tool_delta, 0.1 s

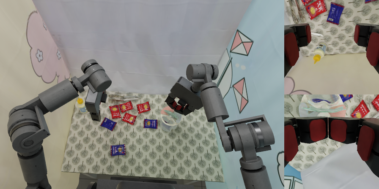R 203 1043 490, -18 98 11, -81 -21 55, 1. L -240 994 464, -12 99 8, -19 6 -98, 106. Camera 1261, 0 87 49, 100 0 0

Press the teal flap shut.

R489498508500500500499 L500500500
